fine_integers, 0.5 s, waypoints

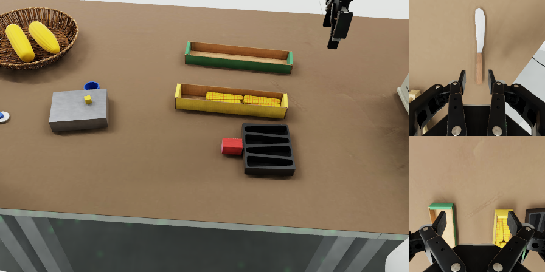R 570 -312 175, -1 -1 -100, -100 6 1, 87. L 282 570 66, 0 -1 -100, -92 -40 0, 40. Camera -246 -17 721, 66 -1 -75, 3 -100 4
56996,-31234,17466,21446,-22821,-24,8734,28207,56980,6559,26250,-17185,69,3986

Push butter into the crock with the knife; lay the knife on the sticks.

56957,-31245,17496,21520,-22712,67,8758,27902,57114,6159,26217,-17271,-57,4044
